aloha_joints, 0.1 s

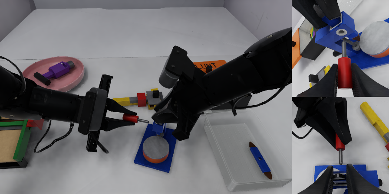R joints 26 94 -43 73 30 -109, 279 -59 123, 24 66 -71, 94 -33 1, 16. L joints -19 118 -47 71 -52 27, 304 6 86, 17 -87 -46, -67 24 -70, 15. Camera -2 -16 427, 74 -4 -67, -5 -100 0
[-0.336, 2.055, -0.815, 1.244, -0.907, 0.468, 0.15, 0.449, 1.642, -0.746, 1.276, 0.522, -1.904, 0.16]

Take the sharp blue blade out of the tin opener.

[-0.261, 2.050, -0.814, 1.323, -0.943, 0.452, 0.00, 0.449, 1.642, -0.746, 1.276, 0.522, -1.904, 0.00]
